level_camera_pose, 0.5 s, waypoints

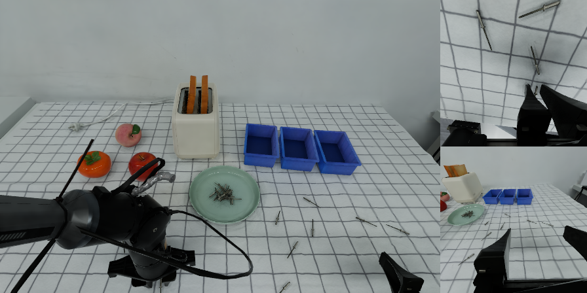R 332 391 157, -3 40 92, 100 3 2, 100. L -111 500 165, -3 100 -4, 99 4 16, 23. Camera 513, 1 67 74, 100 -2 0
R583598289497540592600503502100 L472625291497600496599504516023

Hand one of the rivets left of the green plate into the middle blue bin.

L472626293498600498599503515000
